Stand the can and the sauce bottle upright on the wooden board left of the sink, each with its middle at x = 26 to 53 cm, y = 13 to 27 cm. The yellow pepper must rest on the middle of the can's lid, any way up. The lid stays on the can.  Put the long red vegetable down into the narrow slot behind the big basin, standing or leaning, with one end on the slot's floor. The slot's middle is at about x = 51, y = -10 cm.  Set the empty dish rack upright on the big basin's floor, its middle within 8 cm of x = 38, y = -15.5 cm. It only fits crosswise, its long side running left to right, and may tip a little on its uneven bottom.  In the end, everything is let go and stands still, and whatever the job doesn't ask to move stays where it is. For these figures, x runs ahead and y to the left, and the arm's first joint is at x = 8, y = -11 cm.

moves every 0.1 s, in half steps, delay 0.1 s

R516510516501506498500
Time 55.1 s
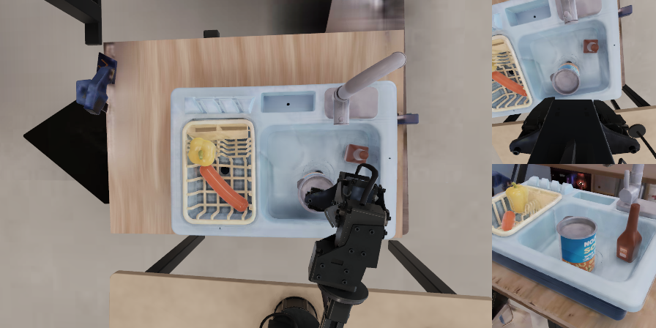C597 R516637236496600497402496518048

R533522531502512497500
R545540550502516497493
R555554559500518496493
R554562554498516496493
R547566547497512498500
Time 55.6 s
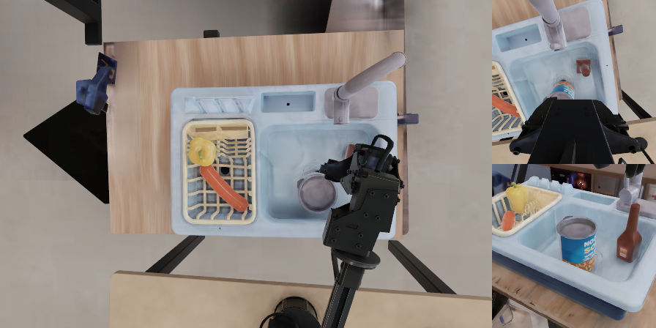C597 R523646248499600502403498524041

R534554530497506498500
R526542515
R517522506
R511514497
R509508496
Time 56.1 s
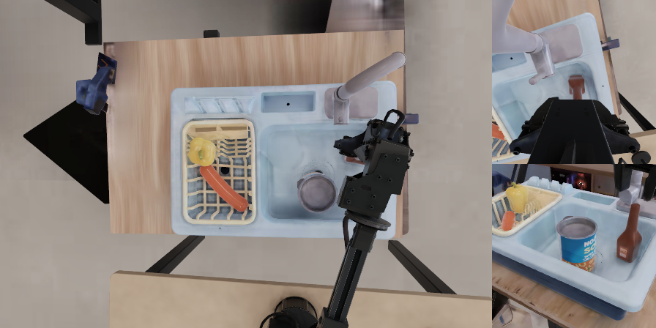C597 R527653253500600502403499525039

R509506496
R509506496
R509504496
R507504497
R504504498
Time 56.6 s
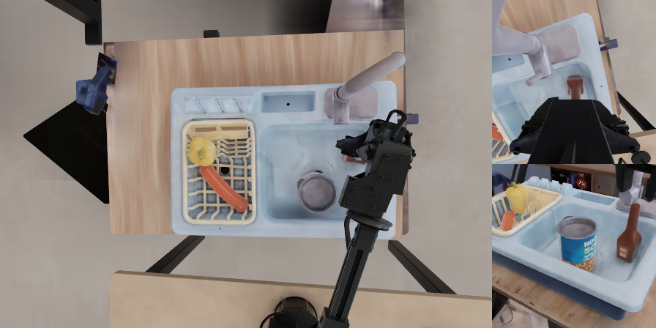C597 R528653253500600502404500526039

hold
hold
R500510496
R499522490
R498534492
R498536496499500502500
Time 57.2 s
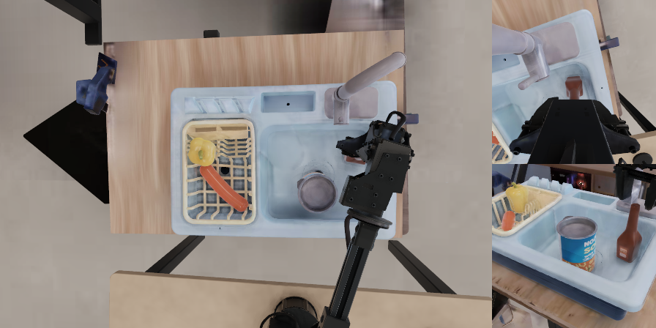C597 R528658252500600501404500527039

R498532496
R499524497
R497514498499500502461
R497504498499500502461
R498502499499500502476
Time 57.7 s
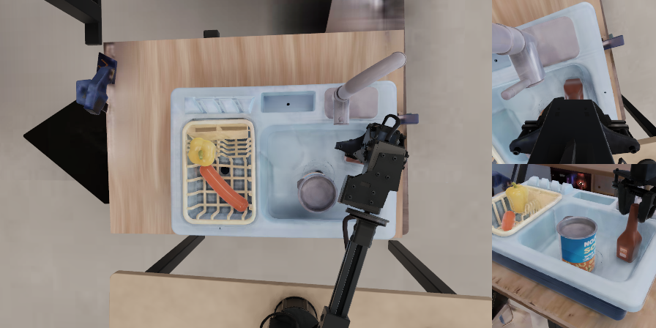C597 R528662252500600501404500527019

R498502499499500502487
R498502499499500502487
R497504498499500502488
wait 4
R499470497
R499440497503500499490
R489412498
R482392503
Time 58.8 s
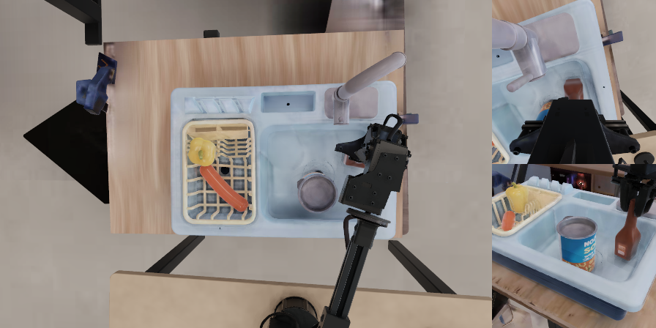C597 R528658251499600498404499527013

R455398497505494499490
R433410488505490499490
R406440478505486499490
R390466473508484498490
R384478468505482499490
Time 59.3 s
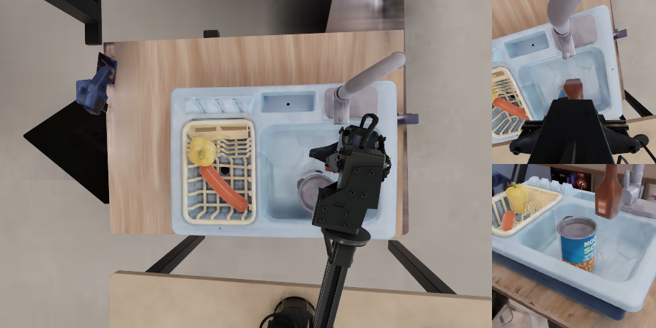C597 R515640249499600499403499523013

R382484467504482500490
R384486468507482500490
R383488465507482500490
R383486465504482500490
R385486466504480500490
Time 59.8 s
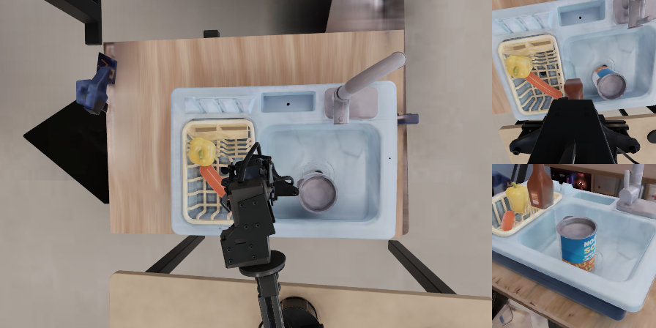C597 R487640241499600498401499511013

R386490464503480499490
R383492465503482499490
R385492466503482499490
R385488466503480499490
R386498464501482498490
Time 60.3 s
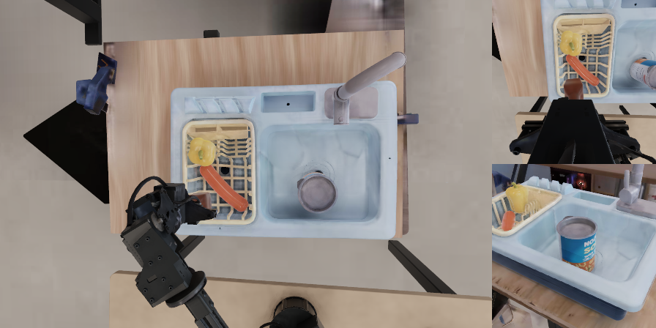C597 R459638232498600500400498498013

R385502466501482498490
R388518465503482499490
R390534469503484502490
R415568474502486501490
R441594478500490500490
